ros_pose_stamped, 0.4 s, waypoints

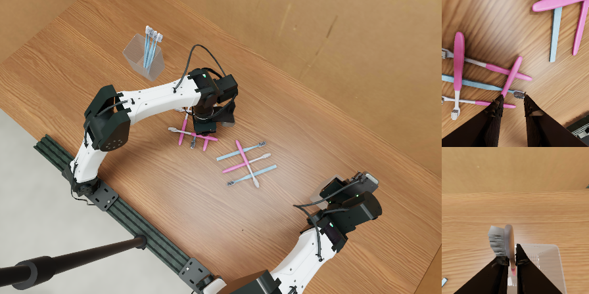R 477 -376 157, 78 -4 -63, -5 -100 0, 5. L 369 68 73, -16 -11 -98, -66 -73 19, 30. Camera 170 -147 946, 21 15 -97, 62 -79 1
right_pose: {position: {x: 0.4774, y: -0.3758, z: 0.1573}, orientation: {x: 0.901, y: -0.022, z: 0.433, w: 0.012}}
right_gripper: {position: 0.0046}
left_pose: {position: {x: 0.3687, y: 0.0676, z: 0.0735}, orientation: {x: 0.928, y: -0.361, z: -0.056, w: 0.079}}
left_gripper: {position: 0.0297}

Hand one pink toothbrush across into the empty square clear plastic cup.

right_pose: {position: {x: 0.4706, y: -0.3753, z: 0.1315}, orientation: {x: 0.911, y: -0.028, z: 0.410, w: 0.008}}
right_gripper: {position: 0.0000}
left_pose: {position: {x: 0.3666, y: 0.0753, z: 0.0670}, orientation: {x: 0.859, y: -0.510, z: -0.048, w: -0.016}}
